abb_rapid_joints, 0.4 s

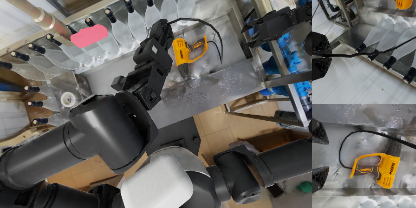R joints 45 -96 -57 -83 -17 -8 86, 453 -502 285, 21 23 -95, 97 9 24, 41. L joints 43 166 87 -95 -71 -51 -28, 507 -168 516, 75 -49 -44, 64 40 65, 5. Camera 287 -98 921, 4 8 -100, -33 -94 -9
T_ROB_R: MoveAbsJ [44.8,-96.1,-57.2,-83.3,-17.2,-8.0,86.0], vmax, fine, tool0;
T_ROB_R: g_MoveTo 41.3;
T_ROB_L: MoveAbsJ [43.3,166.5,87.2,-95.3,-70.7,-51.2,-27.7], vmax, fine, tool0;
T_ROB_L: g_MoveTo 5.1;

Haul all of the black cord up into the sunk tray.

T_ROB_R: MoveAbsJ [44.6,-96.2,-57.4,-82.8,-17.3,-8.2,86.4], vmax, fine, tool0;
T_ROB_R: g_MoveTo 41.9;
T_ROB_L: MoveAbsJ [42.7,166.7,86.9,-95.1,-71.6,-51.6,-26.9], vmax, fine, tool0;
T_ROB_L: g_MoveTo 0.0;
